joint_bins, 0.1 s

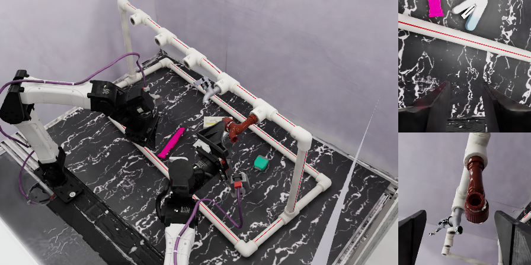R joints 39 42 38 17 45 71, 285 -196 379, 98 -12 17, 14 -21 -97, 81. L joints -45 83 72 -53 -16 -56, 246 82 167, 50 -13 -86, 19 -95 25, 38. Camera -258 -605 1155, 49 45 -75, 67 -74 -1

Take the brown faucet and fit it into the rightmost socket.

131 126 127 129 131 126 226 128 128 128 128 128 128 104
